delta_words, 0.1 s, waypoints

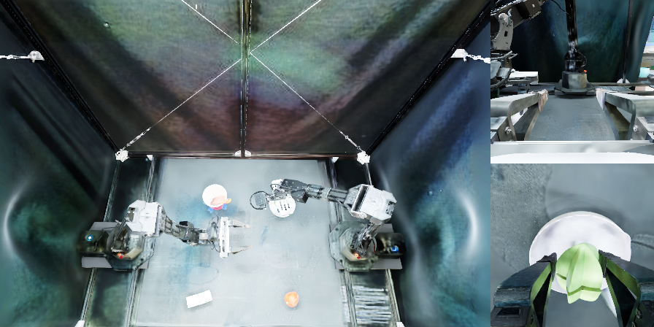R 176 1193 400, 0 100 1, -20 -1 98, 43. L 33 1094 236, 98 -18 0, 0 0 -100, 63. Camera 1235, 2 89 45, 100 -2 0

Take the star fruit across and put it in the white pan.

R right 1 down 16 away 2 tipnear 1 close 43 L right 0 tipleft 1 open 1
